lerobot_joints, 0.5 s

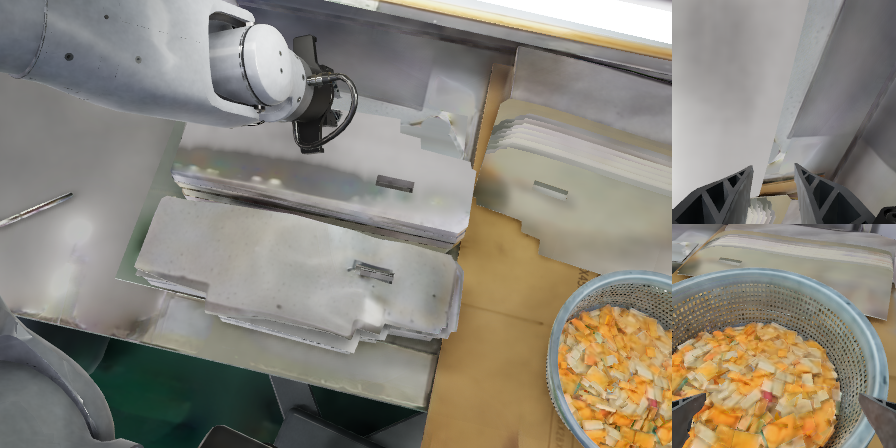R joints 5 49 -33 -119 51 6 34, 251 -401 155, 75 31 -58, 37 -93 -1, 82. L joints -38 -53 68 -108 96 -15 -2, 493 168 158, 50 -23 -84, 83 42 37, 22. Camera 101 7 824, 32 14 -94, 40 -92 0
{"right_j1.pos": 5.5, "right_j2.pos": 49.2, "right_j3.pos": -33.5, "right_j4.pos": -119.1, "right_j5.pos": 50.8, "right_j6.pos": 6.2, "right_j7.pos": 34.0, "right_grip.pos": 99, "left_j1.pos": -37.7, "left_j2.pos": -52.8, "left_j3.pos": 68.3, "left_j4.pos": -108.1, "left_j5.pos": 95.6, "left_j6.pos": -14.8, "left_j7.pos": -1.9, "left_grip.pos": 27}

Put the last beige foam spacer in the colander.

{"right_j1.pos": 5.5, "right_j2.pos": 49.2, "right_j3.pos": -33.5, "right_j4.pos": -119.1, "right_j5.pos": 50.8, "right_j6.pos": 6.2, "right_j7.pos": 34.0, "right_grip.pos": 99, "left_j1.pos": -58.5, "left_j2.pos": -37.8, "left_j3.pos": 96.7, "left_j4.pos": -105.4, "left_j5.pos": 112.5, "left_j6.pos": -9.8, "left_j7.pos": 20.3, "left_grip.pos": 26}
